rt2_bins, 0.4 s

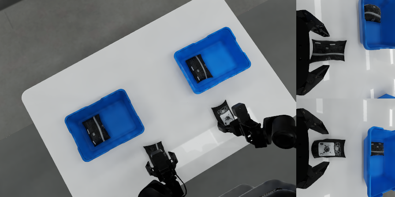R 248 -263 29, 41 0 -91, -1 -100 0, 99. L 246 120 27, 41 -3 -91, -7 -100 0, 100. Camera 365 109 1167, 13 -7 -99, -48 -87 0

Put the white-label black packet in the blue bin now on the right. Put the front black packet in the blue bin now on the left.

0 128 128 119 128 128 128 1 128 128 118 128 128 128 1
